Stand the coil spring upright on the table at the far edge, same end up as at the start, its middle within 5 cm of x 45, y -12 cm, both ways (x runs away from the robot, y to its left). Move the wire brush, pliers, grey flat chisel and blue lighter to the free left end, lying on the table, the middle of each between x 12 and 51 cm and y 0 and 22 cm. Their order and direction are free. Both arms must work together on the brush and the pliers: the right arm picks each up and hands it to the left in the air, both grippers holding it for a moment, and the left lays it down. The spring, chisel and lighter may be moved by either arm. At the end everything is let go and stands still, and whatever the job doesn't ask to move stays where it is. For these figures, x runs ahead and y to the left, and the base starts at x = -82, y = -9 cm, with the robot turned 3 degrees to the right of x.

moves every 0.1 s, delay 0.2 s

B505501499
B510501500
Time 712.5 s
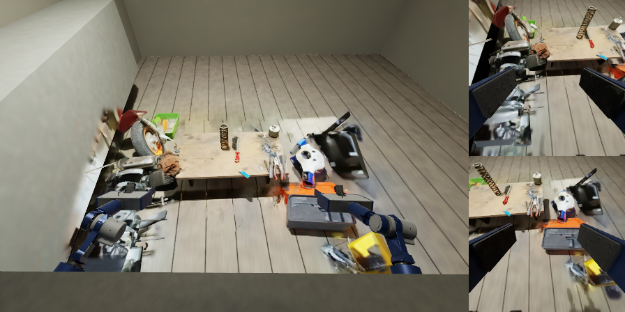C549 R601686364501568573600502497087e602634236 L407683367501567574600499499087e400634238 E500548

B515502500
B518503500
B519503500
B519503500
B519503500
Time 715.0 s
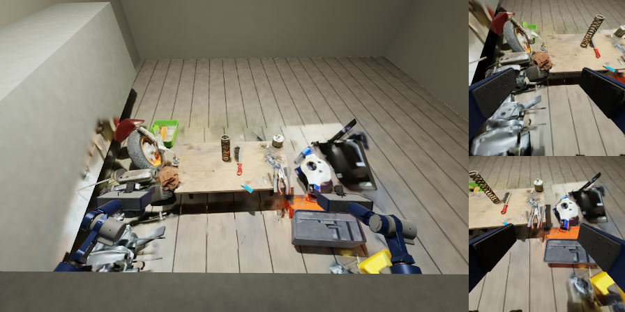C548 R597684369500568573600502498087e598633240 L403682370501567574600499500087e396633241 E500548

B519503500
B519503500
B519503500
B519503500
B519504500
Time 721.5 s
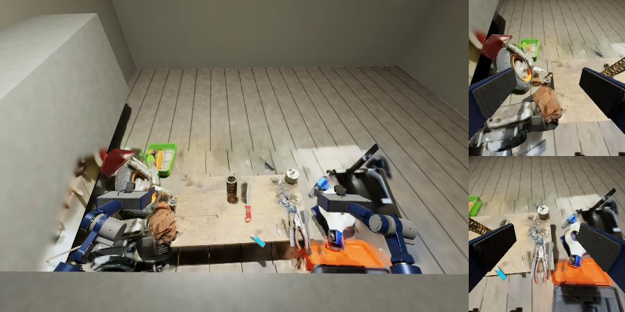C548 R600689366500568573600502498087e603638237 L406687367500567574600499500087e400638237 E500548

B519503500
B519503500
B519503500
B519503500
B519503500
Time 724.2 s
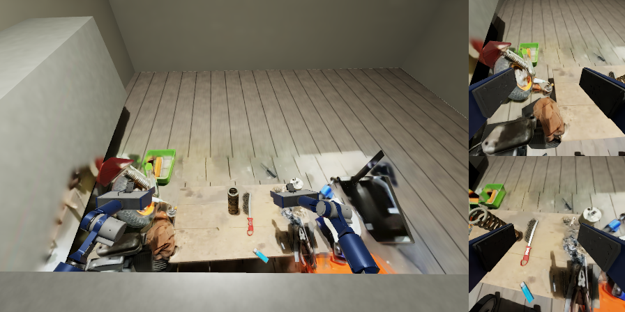C549 R546705373479574563597510521087e580630255 L400684365501567574600499499087e393635235 E500548

R428502497501483496500e478480530
R440500495501485495500e480481526
R454499494502487495500e483483520
R468498496502490496500e488487514
R483499497501495497500e493492509
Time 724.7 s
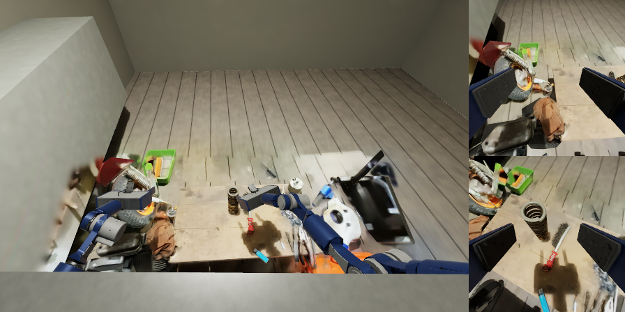C549 R506707372466576555586502551087e568621271 L400684365501567574600499499087e393635235 E500548

R494499499e497497503
R499500500
hold
hold
hold
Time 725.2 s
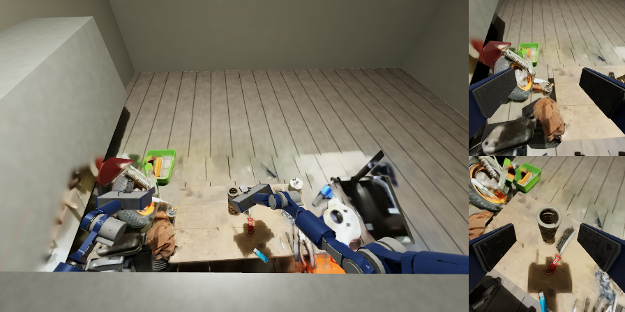C549 R502707372465577554584499555087e565617276 L400684365501567574600499499087e393635235 E500548

R499501504
R497501507
R496500509
R496500509500501501500
R497500509
R497500509
R496502508
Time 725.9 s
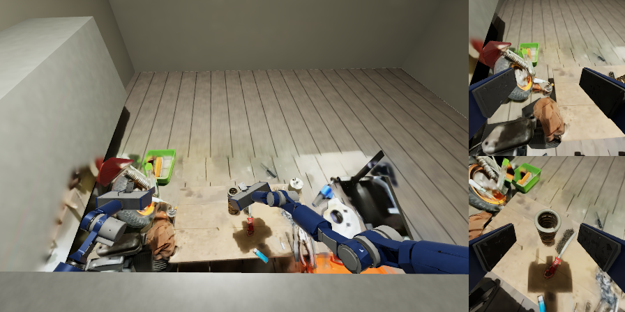C549 R500708375465577554584499554087e562612281 L400684365501567574600499499087e393635235 E500548

R495504507499502501500
R494509504498503502500
R496512506 L500502500
R497514505
R497514505
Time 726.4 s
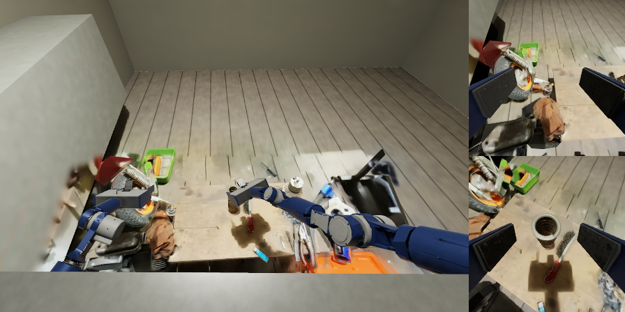C549 R503710381465577554584500554087e562606291 L404683366500567574600499500087e397638237 E500548

R497513505 L500496500
R497513504 L500495500
R497513504 L500493499
R497514505 L500493499
R497514505 L500493499
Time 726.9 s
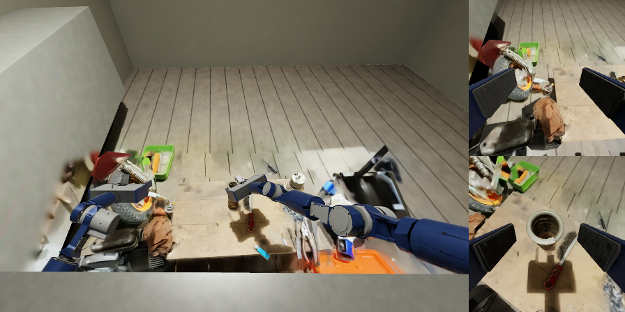C548 R502705383465577554584500554087e562601294 L405673366501567574600499500087e396637239 E500548

R497514505 L501493499
R497513505 L501492499
R497513505 L500493499
R497514504 L500492499
R497514504 L500492499
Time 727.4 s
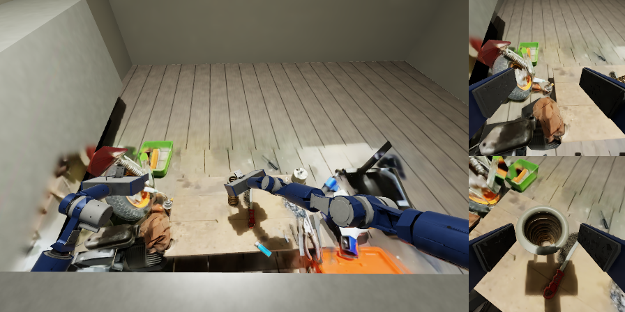C548 R498699387466577554585500553087e559597297 L402661367501567574600499500087e393636243 E500548

R497511505 L500492499
R496509505 L500492499
R499508500500500499460 L500491499
R499503500500499499460 L500493499
R500500500500500500460 L500493499
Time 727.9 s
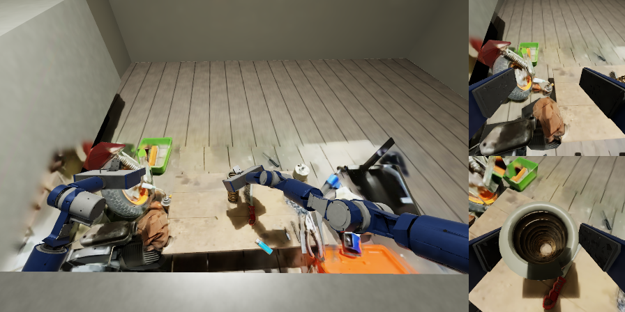C548 R498696388466577554585500553065e559597295 L404652367501567574600499500087e394634246 E500548

R500500500500500500460 L500494500
R500500501500500500460e498504496 L500496500
R499500500500500500460e497505495
R500490500
R500478501
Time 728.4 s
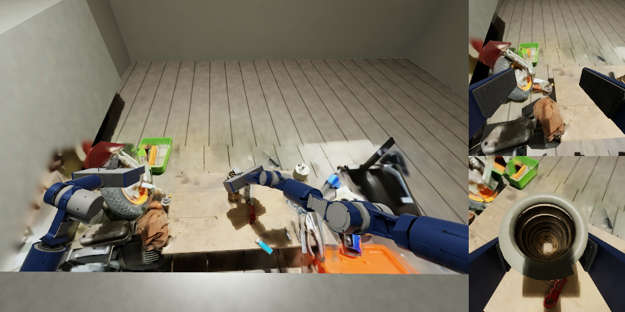C548 R498695388466577554584500554058e559594297 L404650367501567574600499500087e394633247 E500548

R505473512
R502473519
R503479522
R503481526
R501489516
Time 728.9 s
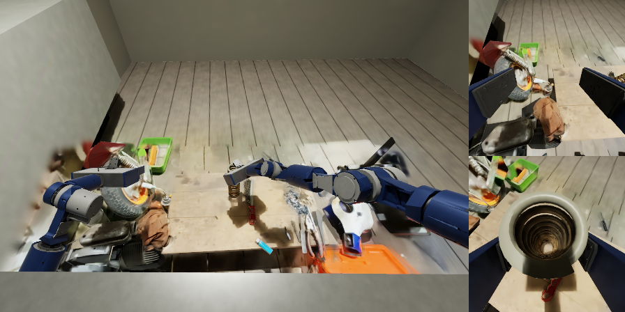C548 R497682394466578553584500554058e558581304 L402647368501567574600499500087e392631249 E500548

R502500503
hold
hold
hold
hold
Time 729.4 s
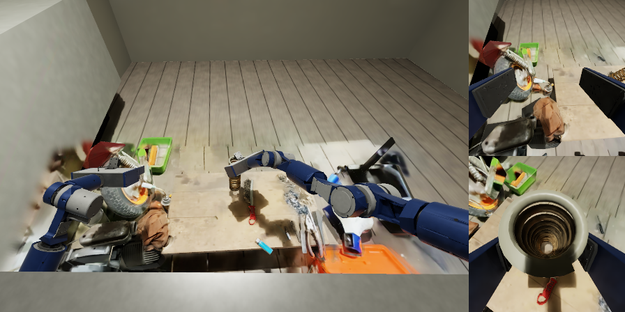C548 R498680398466578553584500554058e558588302 L402647368501567574600499500087e392632250 E500548

R501500506500501500490 L501501500500501500500
R502500512500503500490 L502502500500503500500
R502500515501503500490 L506505499499507501500
R501501514501502500490 L510505498499511501500
R502501514500503500490 L512504498499513501500
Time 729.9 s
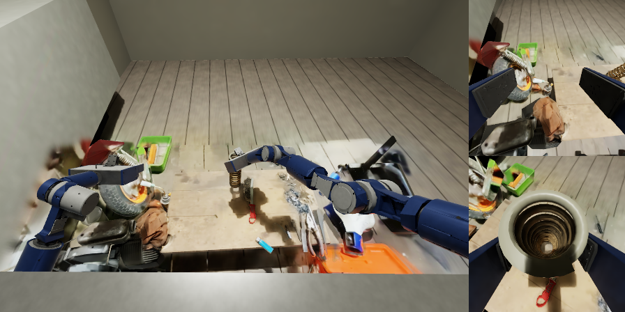C548 R503677401468577554585499552058e563588302 L408646367504567574600500495087e394634251 E500548

R502501514500503500490 L512505497499514501500
R502502514500503500490 L512505497500514501500
R501502514500503500490 L511506497499513501500
R501506512 L511506497499513501500
R502509509501502501490 L511505497499513502500
